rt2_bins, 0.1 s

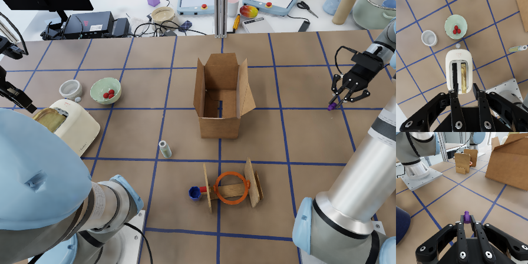R 519 -421 78, -52 53 -67, 74 67 -4, 21. L 358 567 286, 0 1 -100, -41 -91 -1, 41. Camera 1 -2 775, 49 10 -87, 6 -100 -8

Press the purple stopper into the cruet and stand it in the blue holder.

0 127 131 130 125 128 126 255 128 128 128 128 128 128 136
